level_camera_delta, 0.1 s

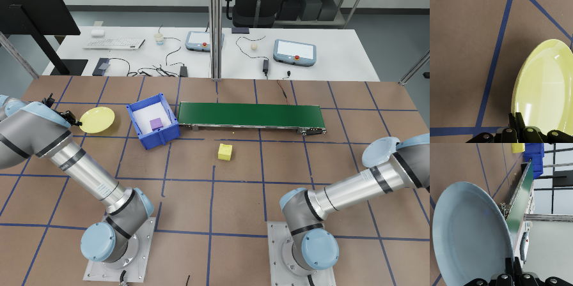R 809 849 501, -80 34 49, -29 -94 18, 5. L -729 957 704, 61 76 20, 73 -65 24, 5. Camera 1028, -1 85 52, 100 1 0

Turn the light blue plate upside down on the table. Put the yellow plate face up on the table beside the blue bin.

R499505501502500504495 L502509499500500499495
